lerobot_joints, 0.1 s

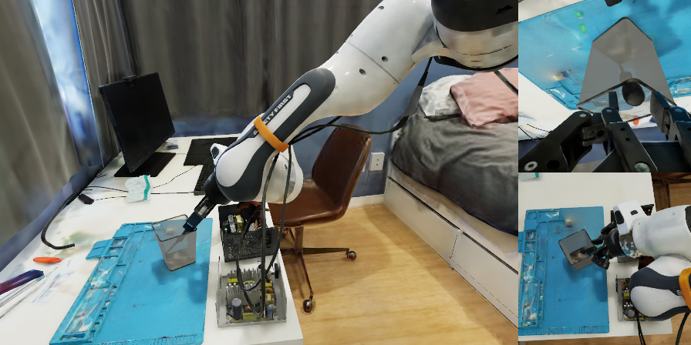R joints -9 39 38 -117 5 184 -41, 641 349 131, 40 50 -77, -78 63 1, 32. Camera -1 456 535, 83 -38 -40, -43 -90 -2
{"j1.pos": -9.3, "j2.pos": 38.8, "j3.pos": 37.8, "j4.pos": -117.5, "j5.pos": 5.1, "j6.pos": 184.4, "j7.pos": -41.1, "grip.pos": 38}

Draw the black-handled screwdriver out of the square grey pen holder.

{"j1.pos": -9.4, "j2.pos": 38.7, "j3.pos": 37.8, "j4.pos": -117.7, "j5.pos": 5.1, "j6.pos": 184.4, "j7.pos": -41.1, "grip.pos": 38}
